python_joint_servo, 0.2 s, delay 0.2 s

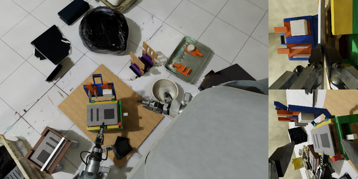R joints -116 34 3 127 113 28 -15, 243 -136 303, 83 38 -40, -37 -17 -91, 78. L joints 53 -44 44 -71 65 -4 -55, 338 65 192, 52 -85 -2, 5 5 -100, 6. Camera 123 51 1200, 21 -23 -95, -75 -67 0
right.servo_j([-2.025, 0.595, 0.044, 2.216, 1.981, 0.483, -0.265])
right.gripper.move(0.078)
left.servo_j([0.918, -0.769, 0.763, -1.237, 1.129, -0.071, -0.961])
left.gripper.move(0.006)

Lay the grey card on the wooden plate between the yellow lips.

left.servo_j([0.917, -0.797, 0.768, -1.186, 1.136, -0.077, -0.980])
left.gripper.move(0.000)
